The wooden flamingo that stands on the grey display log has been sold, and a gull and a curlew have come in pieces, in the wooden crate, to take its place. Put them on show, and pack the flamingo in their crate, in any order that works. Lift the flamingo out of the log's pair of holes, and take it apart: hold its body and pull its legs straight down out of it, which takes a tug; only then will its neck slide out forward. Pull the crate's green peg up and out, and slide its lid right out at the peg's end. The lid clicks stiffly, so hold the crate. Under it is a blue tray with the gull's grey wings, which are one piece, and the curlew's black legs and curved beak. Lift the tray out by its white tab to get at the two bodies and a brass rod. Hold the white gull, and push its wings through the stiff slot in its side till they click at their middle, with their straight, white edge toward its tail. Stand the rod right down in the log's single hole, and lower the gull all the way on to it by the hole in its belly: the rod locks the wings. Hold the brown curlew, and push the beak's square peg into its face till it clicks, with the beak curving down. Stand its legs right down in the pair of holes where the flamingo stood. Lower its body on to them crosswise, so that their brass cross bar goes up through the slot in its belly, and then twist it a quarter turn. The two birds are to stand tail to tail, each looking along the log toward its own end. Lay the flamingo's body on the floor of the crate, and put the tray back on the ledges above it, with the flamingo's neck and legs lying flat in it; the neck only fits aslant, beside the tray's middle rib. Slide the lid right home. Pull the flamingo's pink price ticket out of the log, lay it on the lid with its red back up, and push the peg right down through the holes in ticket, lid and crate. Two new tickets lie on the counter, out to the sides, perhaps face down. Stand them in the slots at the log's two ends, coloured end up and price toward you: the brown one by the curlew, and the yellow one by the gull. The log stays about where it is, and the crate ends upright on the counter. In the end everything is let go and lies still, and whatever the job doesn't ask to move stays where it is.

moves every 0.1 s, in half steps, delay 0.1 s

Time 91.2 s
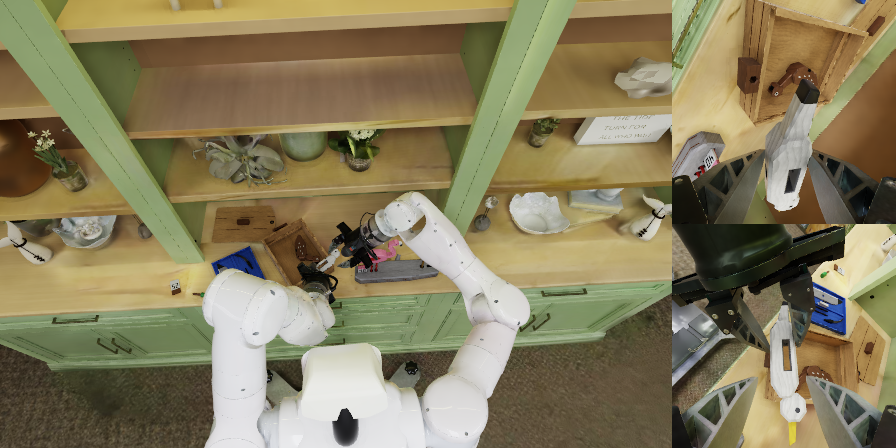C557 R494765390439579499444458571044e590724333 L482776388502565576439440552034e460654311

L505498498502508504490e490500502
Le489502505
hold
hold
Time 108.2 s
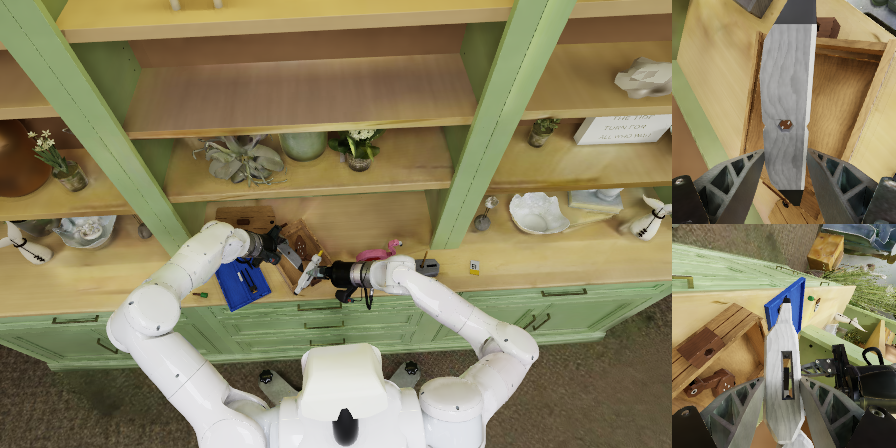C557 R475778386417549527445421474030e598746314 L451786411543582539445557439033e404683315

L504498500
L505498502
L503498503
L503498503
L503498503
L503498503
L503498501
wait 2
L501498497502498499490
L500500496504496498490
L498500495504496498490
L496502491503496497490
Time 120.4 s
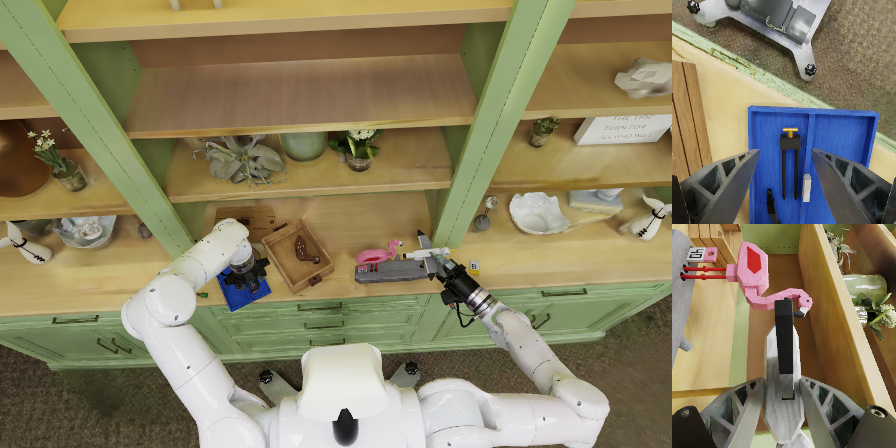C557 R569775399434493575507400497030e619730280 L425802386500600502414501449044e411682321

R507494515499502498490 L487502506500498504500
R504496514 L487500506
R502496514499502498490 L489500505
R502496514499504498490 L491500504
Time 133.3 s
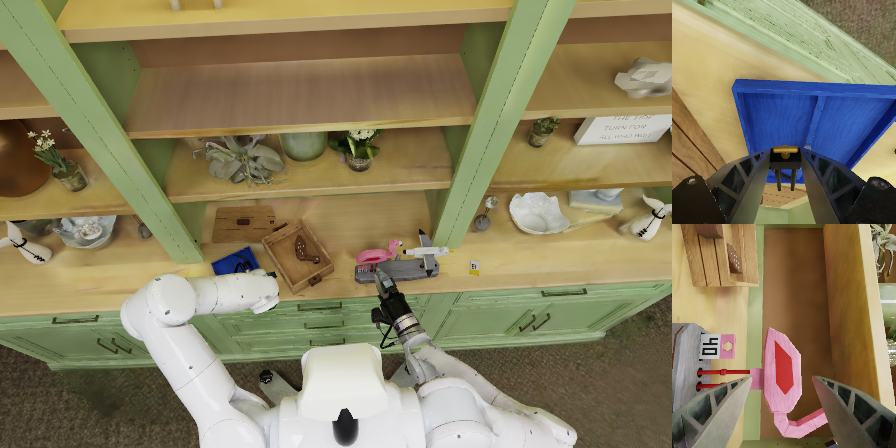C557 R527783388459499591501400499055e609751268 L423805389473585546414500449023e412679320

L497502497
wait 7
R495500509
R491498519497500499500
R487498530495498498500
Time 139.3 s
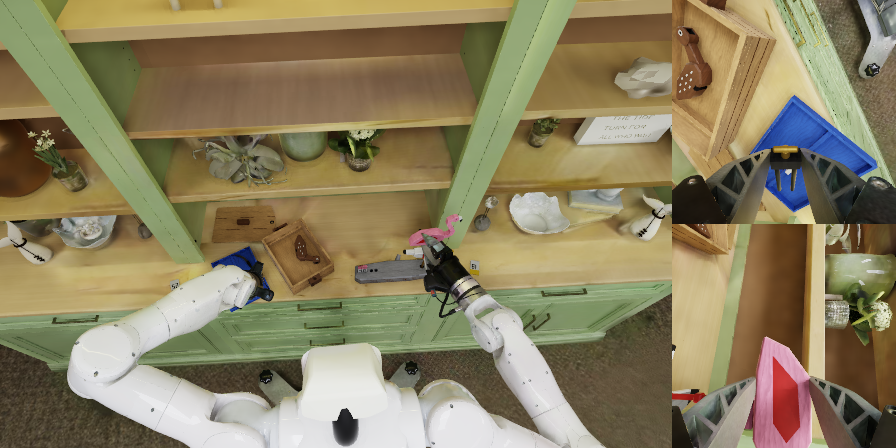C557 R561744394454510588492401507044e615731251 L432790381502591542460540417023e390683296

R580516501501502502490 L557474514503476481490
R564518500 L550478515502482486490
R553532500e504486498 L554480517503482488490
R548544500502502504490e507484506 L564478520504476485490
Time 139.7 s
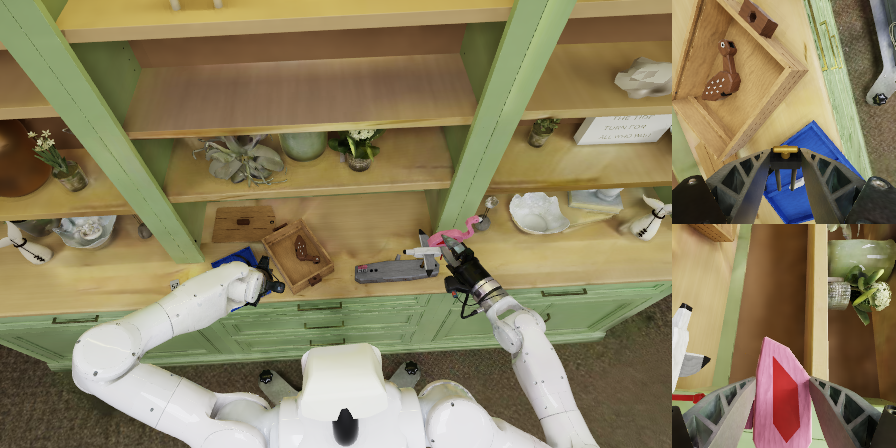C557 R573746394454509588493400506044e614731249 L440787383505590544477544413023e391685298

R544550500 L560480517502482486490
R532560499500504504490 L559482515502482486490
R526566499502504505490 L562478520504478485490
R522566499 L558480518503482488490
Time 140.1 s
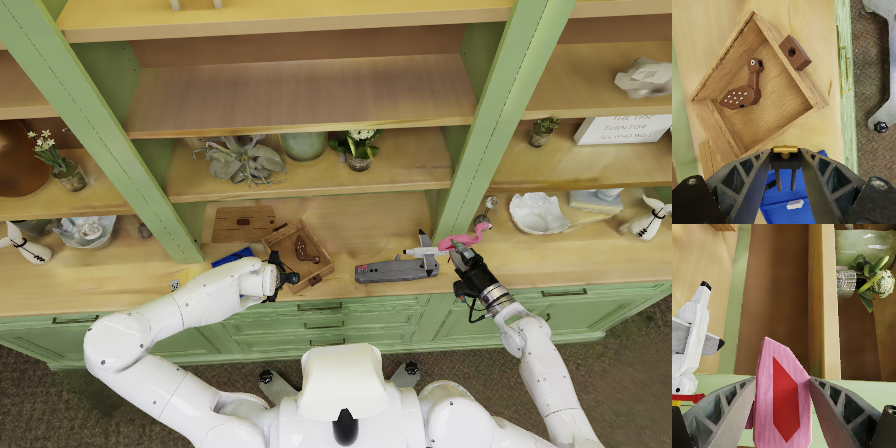C557 R580755395455505589496400504044e615729250 L452783386507588546496547412023e393686304

R520558500500504504490 L560480517502480486490
R518550501e511492524 L568480520503476483490
R513544499e510490522 L558484516502482486490
R508534499498502501490 L558488511502480486490
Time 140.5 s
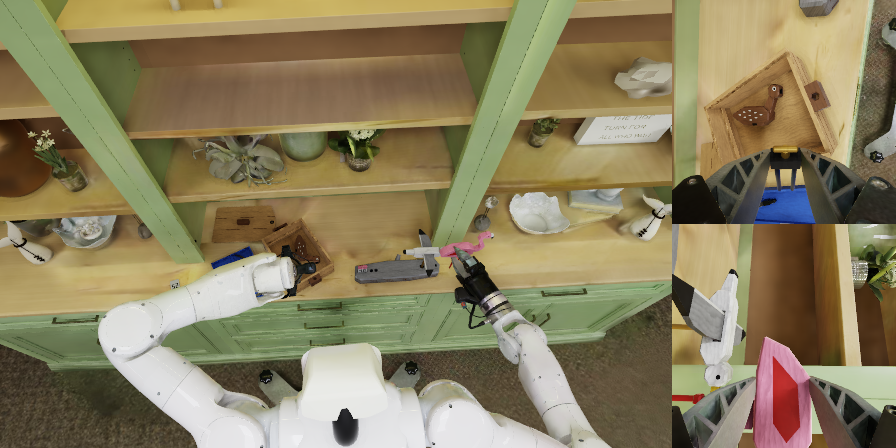C557 R584765395457503590499400503044e616730254 L464780389509587549515547413023e397689311

R505528498 L565488512505472482490e529516540
R504520498 L555492506502484486490e528496529
R502510499 L551496506504482489490
L560498510506472484490
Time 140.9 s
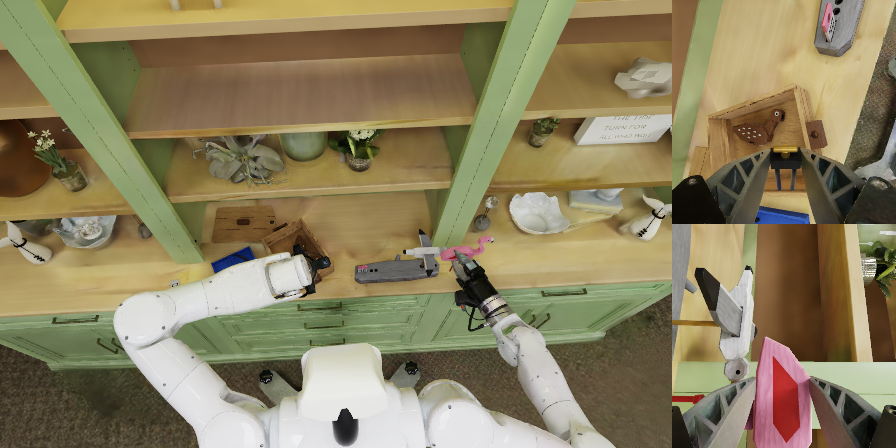C557 R586769395458504591499400503044e617729255 L474778391510585552533547418023e402692317

L577504500504470480490
L577504500506470480490e557492544
L575506501506470480490e567474542
L564506502506470484490
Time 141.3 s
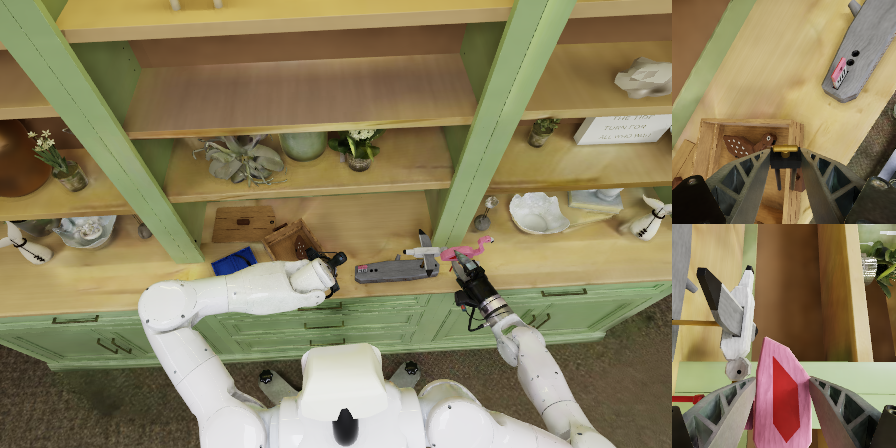C557 R585769395458504591499400503044e617729256 L489779392510581557558542430023e410696326

L566506501505468482490
L574506499505468482490
L576506499505470482490
L576506499504470480490
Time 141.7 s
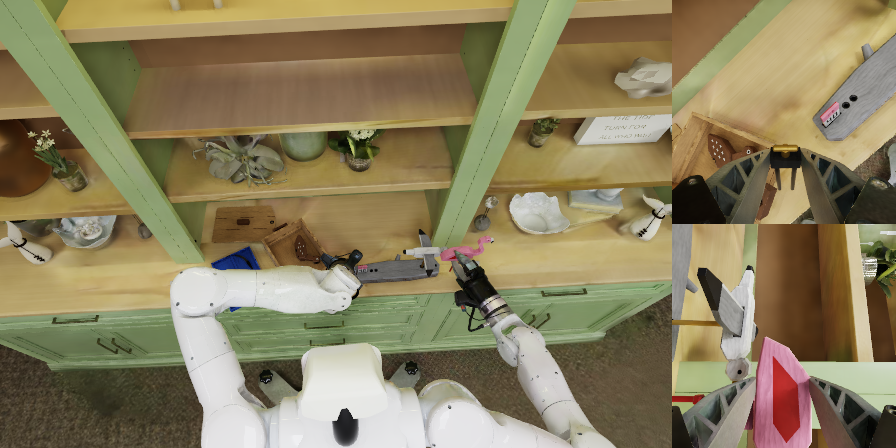C557 R585769394458504591499400504044e617729256 L503780392505577563580535451023e426697334

L574506499504470480490
L576506499504470480490
L573506498506470480490
L565506499507472481490e581500510
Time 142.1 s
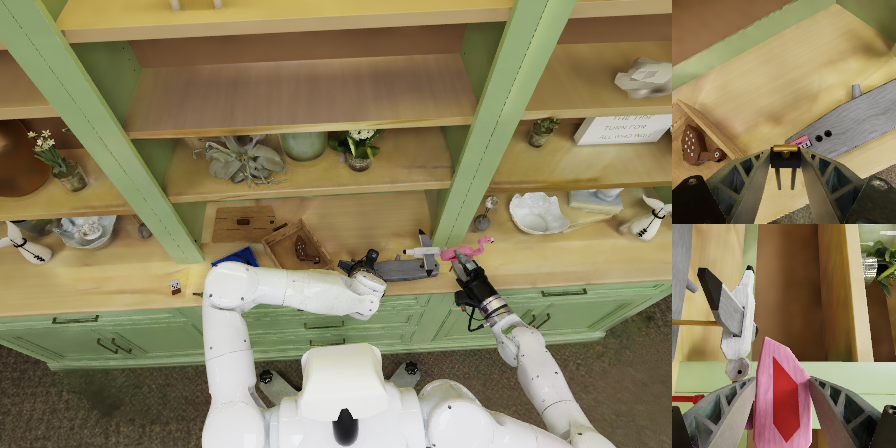C557 R585769394458504591499400504044e617729256 L515781393501575567592525470023e438701338

L543504498504484489490e560480502
L531502510509486491490
L527504516513480485490
L522508505508486490490
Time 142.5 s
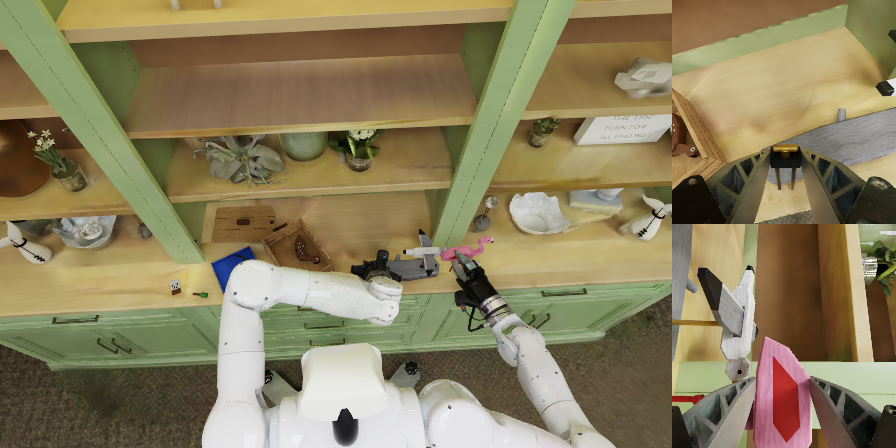C557 R585769394458504591499400504044e617729256 L524782394499571571598515486023e450701339

L513508509509488491490e538484496
L506506517513486490490e537478494
L504502518515488493490
L502504514513492494490
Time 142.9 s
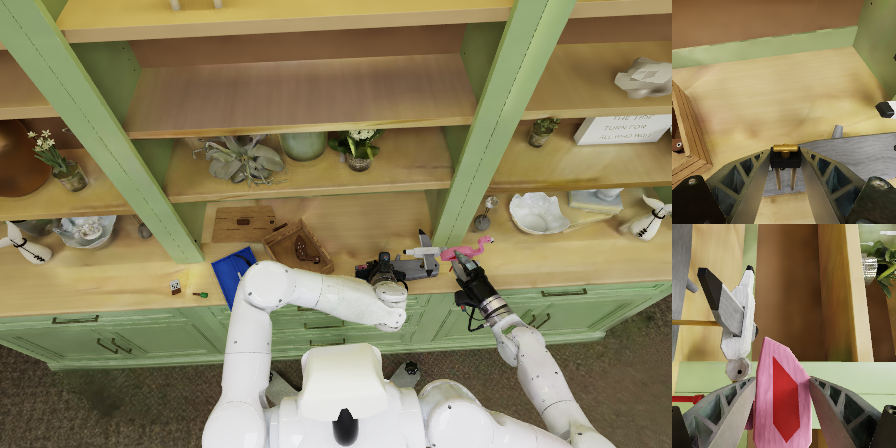C557 R585769394458504591499400504044e617729256 L526783396497565576600508497023e456701339

L500504511511492495490
L496506511511492495490e524486496
L499504507507496497490e522478495
L498498510506498499490
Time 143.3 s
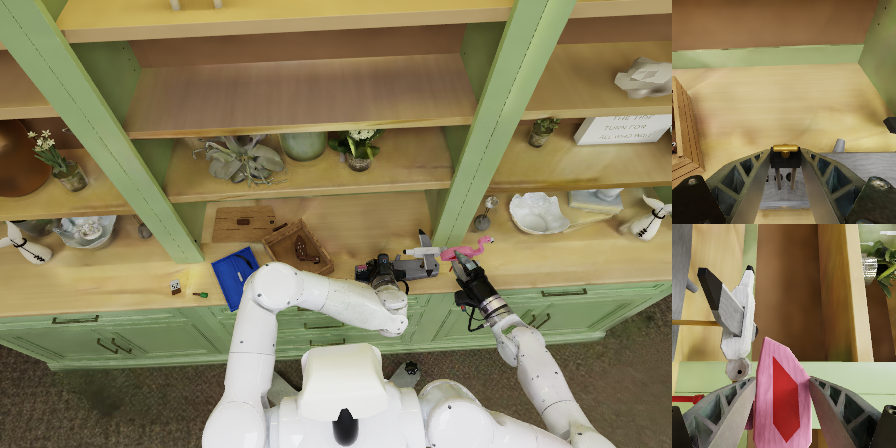C557 R585769394458504591499400504044e617729256 L526785399495559581600503503023e460701339

L498498510507496497490
L501500506
hold
hold
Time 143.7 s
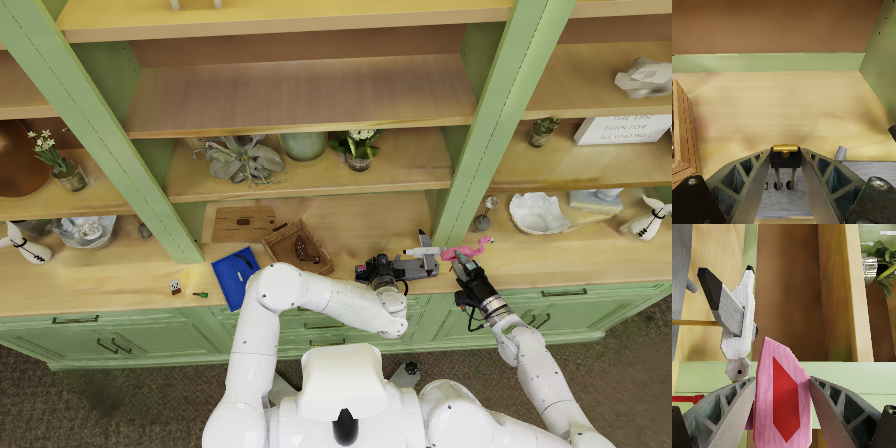C557 R585769394458504591499400504044e617729256 L526785400495557582600502505023e462700338

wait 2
L498500501
L495502504500496500490
L494504507
L496506506500494500490e517492494
L497508503e519490494
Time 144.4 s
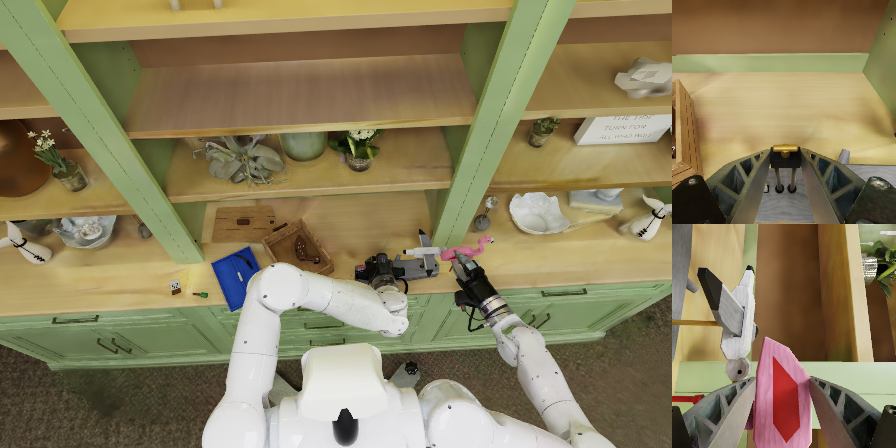C557 R585769394458504591499400504044e617729256 L525786401492557582600502508023e463701338

L502504504
L501508502
L502510499
L502514499
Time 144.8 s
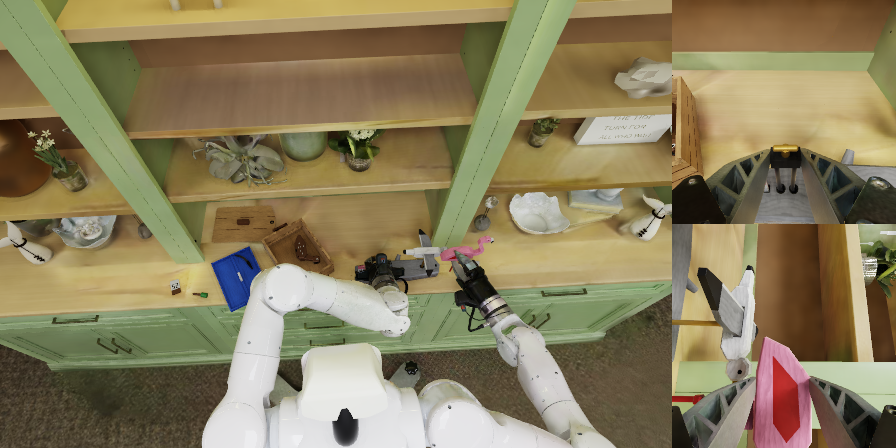C557 R585769394458504591499400504044e617729256 L525787401492556582600502509023e465700338

L500516500
L500512500
L500512500e510498498
L500514500e510498498
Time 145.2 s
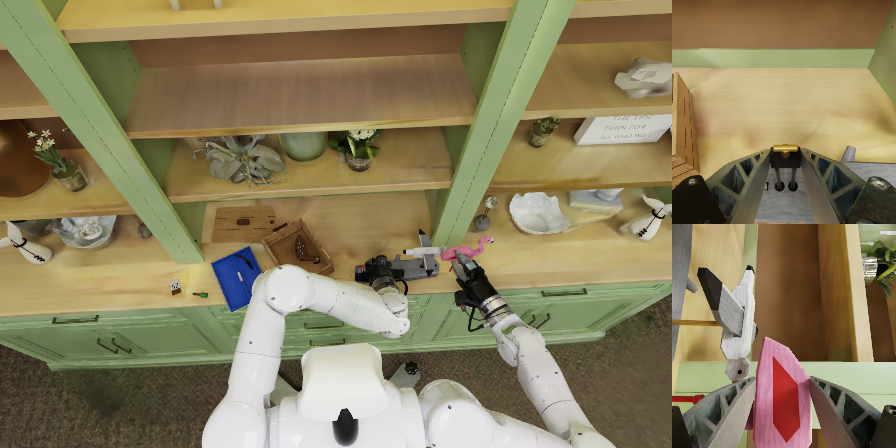C557 R585769394458504591499400504044e617729256 L525789401492556582600502509023e466701338

L500512500
L500510500
L500510500
L500506500
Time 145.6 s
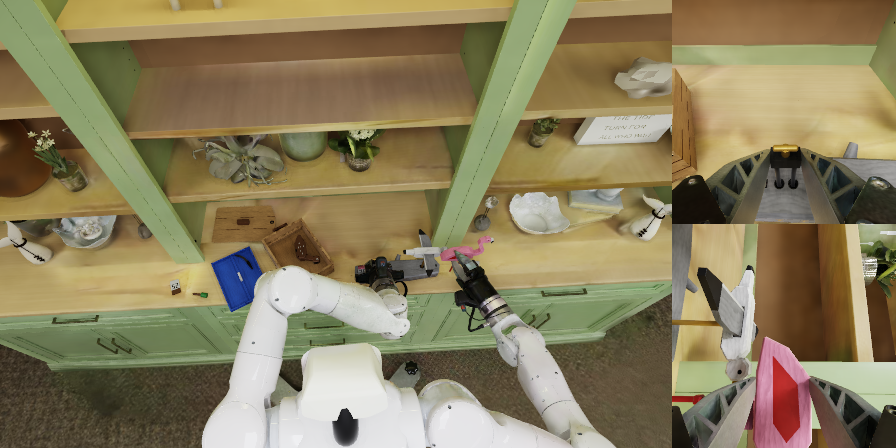C557 R585769394458504591499400504044e617729256 L525791401492556582600502509023e467702337

hold
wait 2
R491476500505494496490 L500500500500500500514
R482454499507488490490 L500500500500500500511
R477434502509482487490 L500500500500500500509
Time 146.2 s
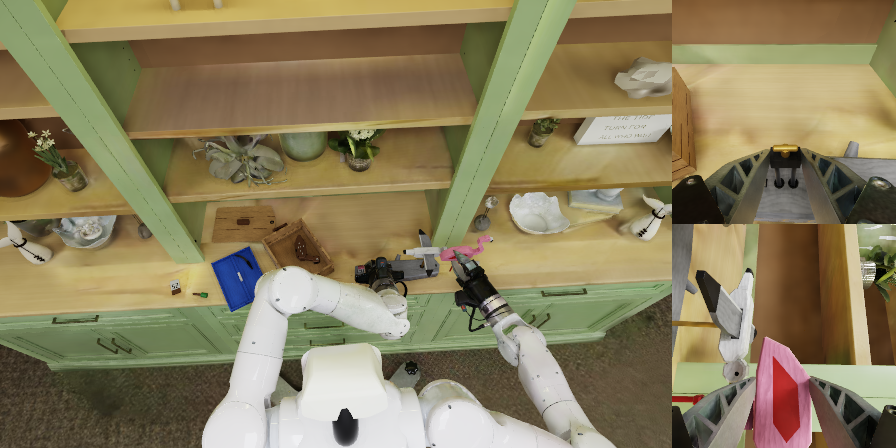C557 R584767394455503589497400502044e617729255 L525792401492556582600502509028e467702337

R474428501510480484490
R483446501508488488490
R474448501508486488490e508478507 L501494488
R462444498510480484490e509476516 L502486479
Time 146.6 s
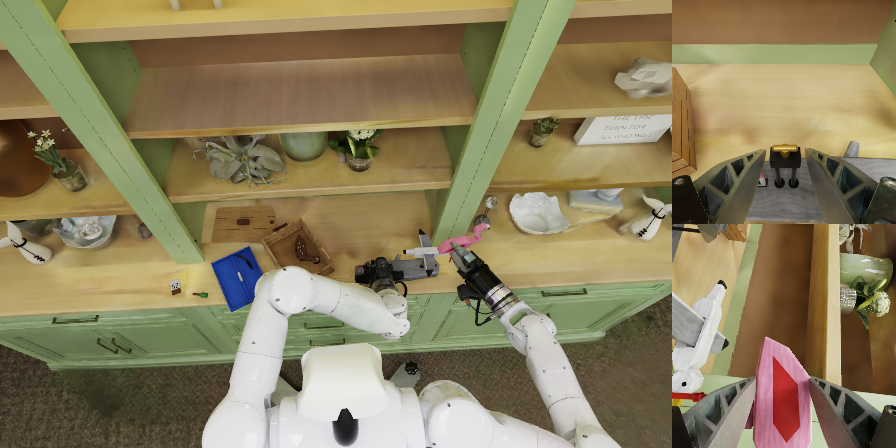C557 R580756394446503584488401496044e618727256 L525792401492556582600502509033e467702337

R467450500511482486490 L504486479
R458464499513484485490 L498480477498502496500
R443470499519480483490 L493474470498502495500
R428478502523478483490 L481470473497502488500
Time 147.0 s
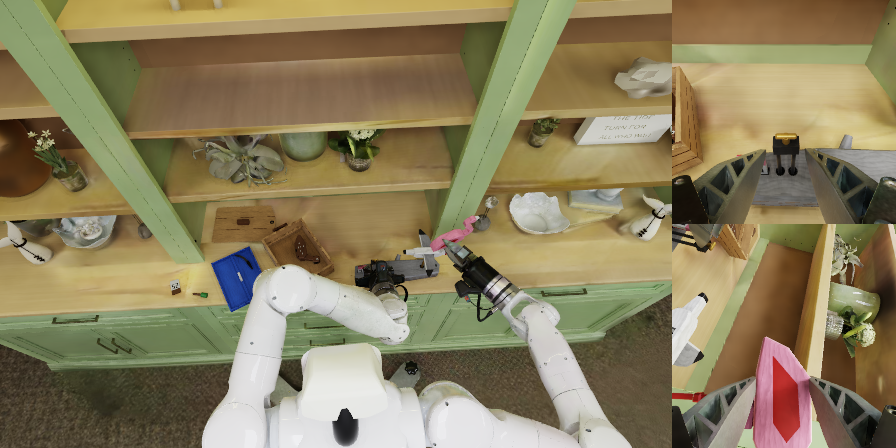C557 R572747394436503576478404485044e619723260 L525789396493557582600501508033e465699337

R427498502521480484490 L475470478496504482500
R449510499513486490490e510474542 L477478488498504486500e453466499
R449512499513486490490e508468547 L472482495497504484500e437474497
R439520501518486485490 L461482500496508477500
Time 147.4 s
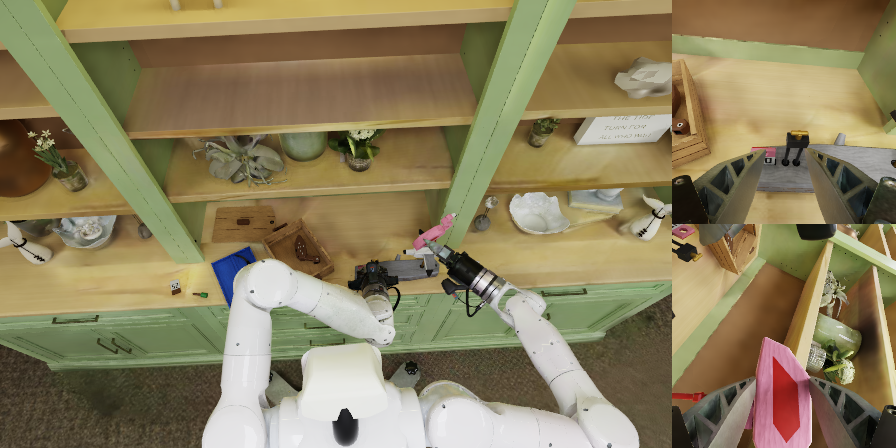C557 R559746394427499568471410468044e621719269 L521784392502559581599490505033e455693337

R443518499515486489490 L457486502495504480500
R442522498513486490490 L452486506495504478511
R436522500516484486490 L452486506494508472511
R441520496514486487490 L449490508495504478507
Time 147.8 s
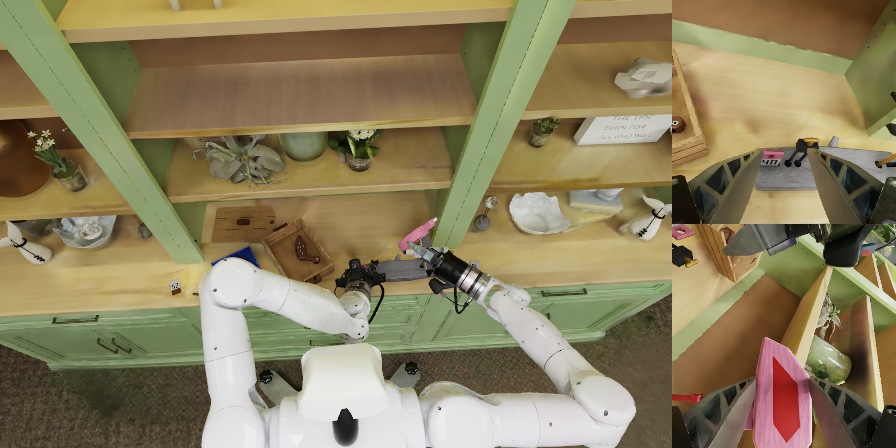C557 R547748395420497560468417454044e622714280 L515781393516560578597474500040e436693336

R445520499515486489490 L450492505495504478500
R436522498518484487490 L452488506494506472500
R445520499514486487490 L449492508494502476500
R445522499512486488490 L450490507494504476500
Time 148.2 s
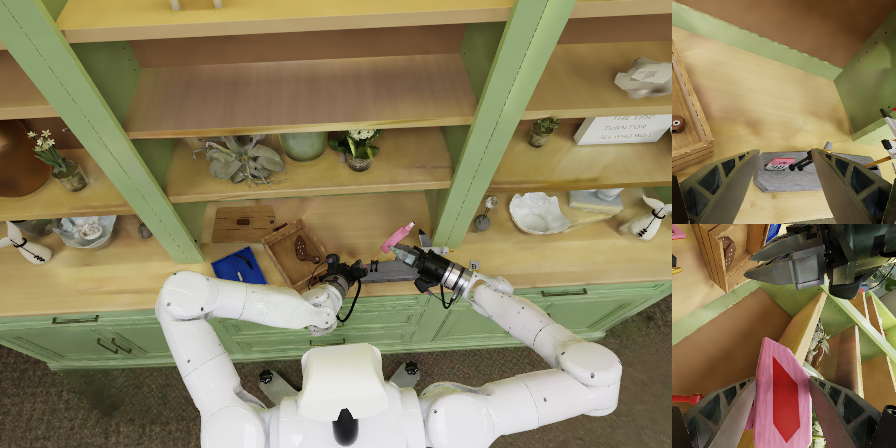C557 R535751394414497551467427440044e619708294 L506779394530559575590457497044e414696328

R436520500518484487490 L450488505493508475500
R442516498515486489490e482502548 L447492509495502478500e421532437
R445516499515486489490e483508540 L449490508494502476500e431534435
R438516504518486487490 L452486506494506472500
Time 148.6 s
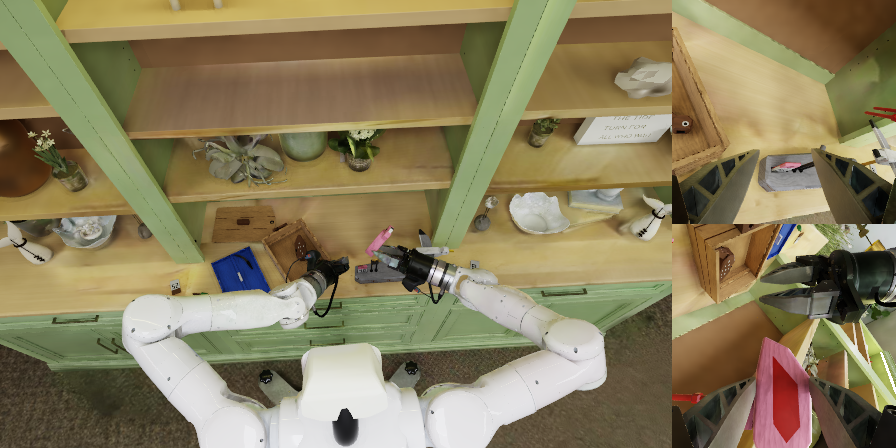C557 R523755394409500542467438429044e615706305 L498777395544556570582443494044e398700316

R444514501517486490490 L449486514496502477500
R444514501517486490490 L448490510495502478500
R437518502518486487490 L449488508492506473500
R444512501515488489490 L447490513494502476500
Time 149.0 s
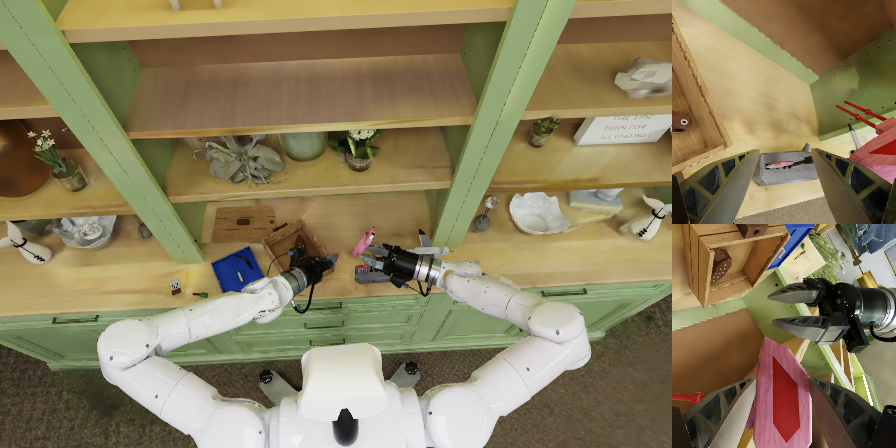C557 R511758394405503533471450418044e610706314 L490774396557549565570429493044e389705304

R444512501517486488490 L447492513495502478500
R436514505520484486490 L449490508495506474500
R443510504516488491490 L448492512495502478500
R444512503516488491490e470508531 L449494510495502478500
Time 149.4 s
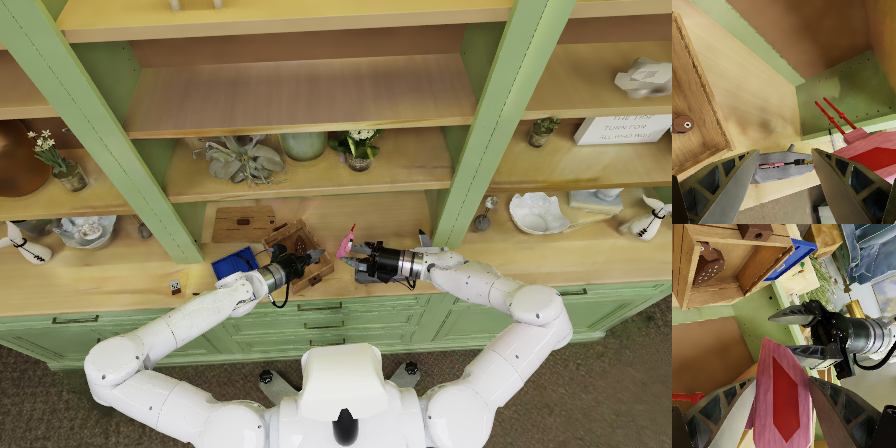C557 R499760394403507523476463410044e603706323 L481771398568541561556417493044e385707297

R437516502520484486490e465508535 L450488507494506472500
R443508504517488490490 L450494511495504478500
R443508506517488490490 L450494511495504480500
R437514502518486487490 L450488507493508475500e501520502
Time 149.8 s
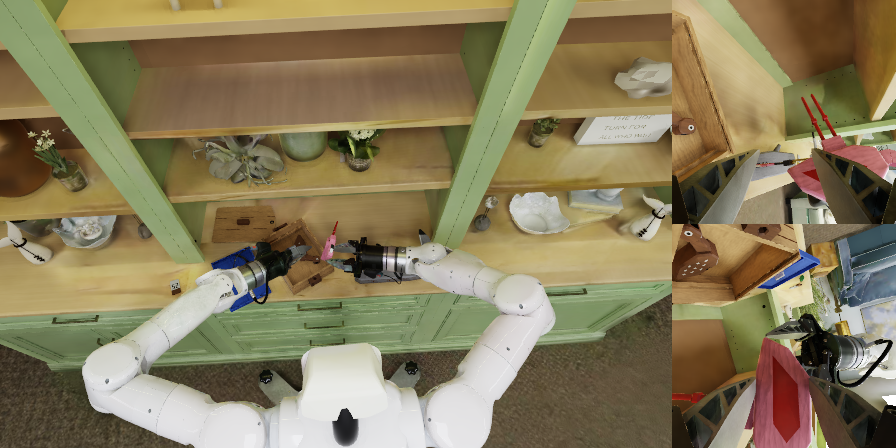C557 R487764394402514514483478404044e595706331 L472768399578529555538408494044e384710294

R444508503516488491490 L454494510495504478500e502520504
R449508503516488491490 L459492512495502480500
R452510506516488491490 L466492507495506480500
R451506502514490492490 L463492510496504482500
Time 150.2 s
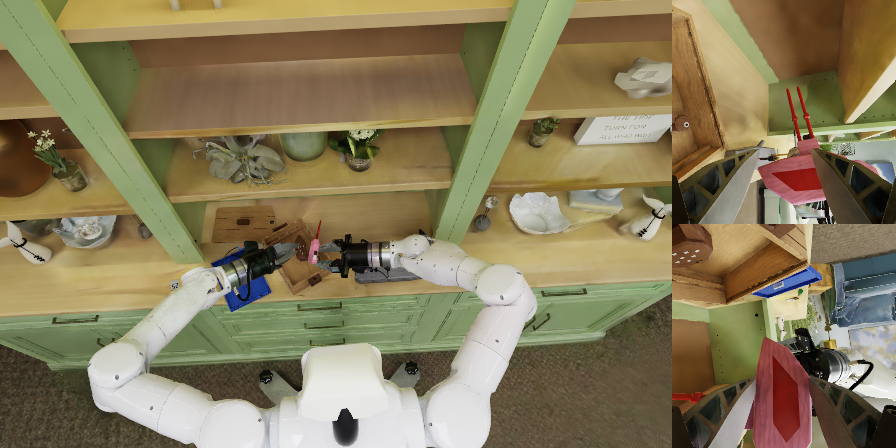C557 R477767394402520507490489401044e588706336 L464766400583519552524403497044e384713296

R469504505509494496490 L478498505498504490500
R475502503507494497490 L484498503499502492500
R477504504509496496490 L486494502498502490500
R477502502507496497490 L484496503498502490500
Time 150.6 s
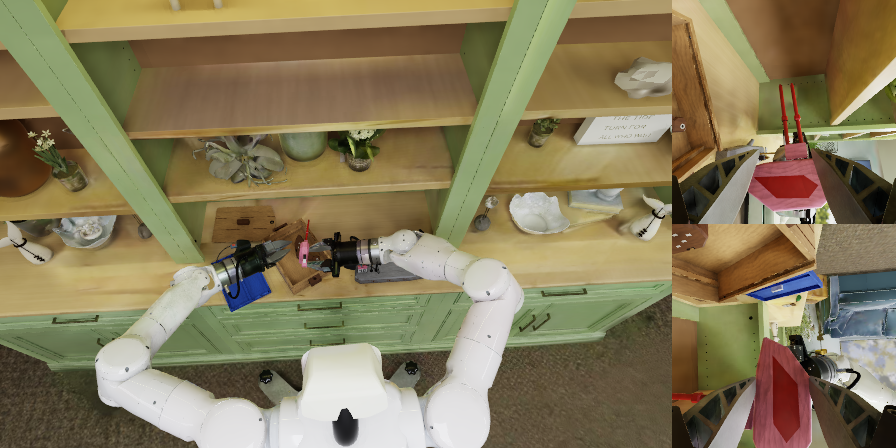C557 R470768394403524503495496400044e582706339 L459765401586512550515401498044e385714298

R482500504505496498490 L488496503499502494500
R486500504505496498490 L490498502498502496500
R490500502 L494498501498502496500
R490500502502498499490 L494498501500502496500
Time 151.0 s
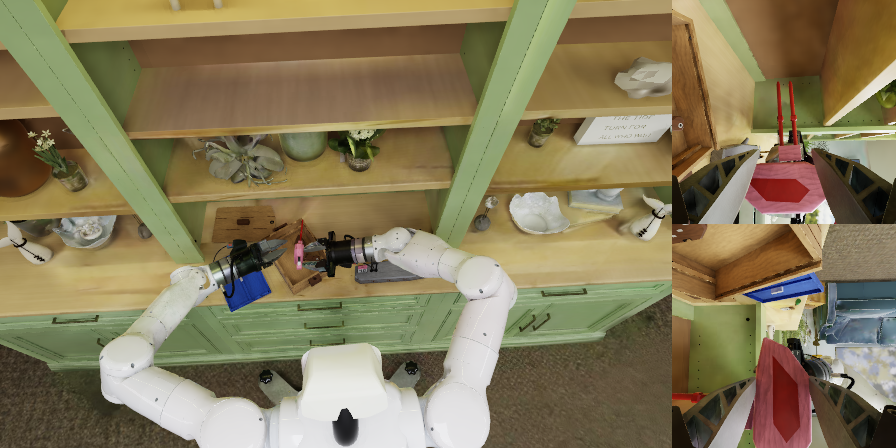C557 R467769394403526502498500400044e579705341 L456765401587509549511401499044e386716300

R487500501504498498490 L494496501499502494500
R486500502505498498490 L492496501498502495500
R490498502 L496498500
R497496503
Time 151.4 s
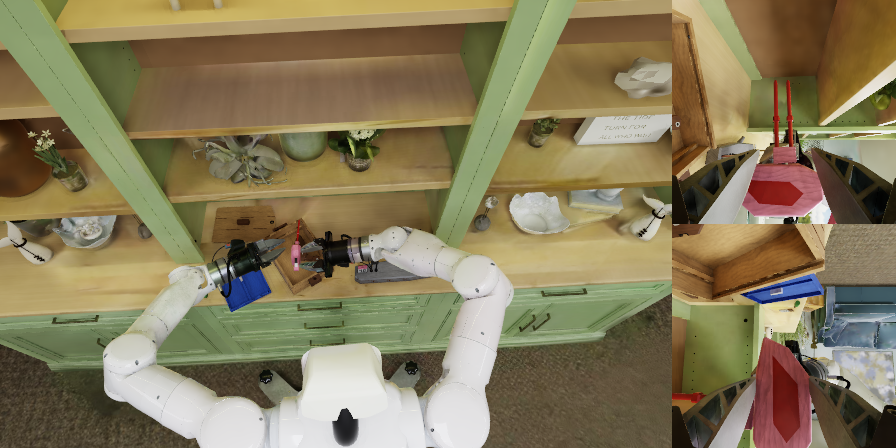C557 R465769394404527500500502400044e577705342 L455764402588506548507400500044e387716301

R499498503
hold
hold
L508500507498500505484
L515500513497498508484
